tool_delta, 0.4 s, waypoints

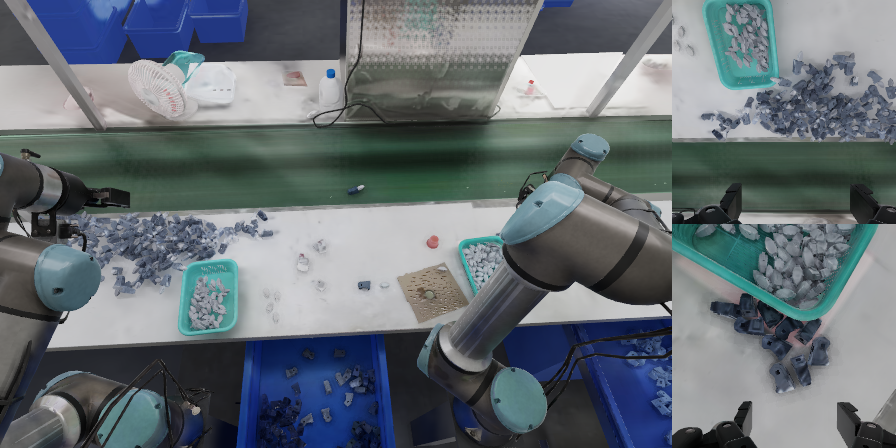R 607 942 631, -1 100 0, -61 0 79, 71. L -467 618 450, -1 88 48, -100 1 -4, 87. Camera 1047, 1 84 55, 100 -1 0

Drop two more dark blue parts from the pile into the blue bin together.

R509499588500500499499 L500500500500500500501
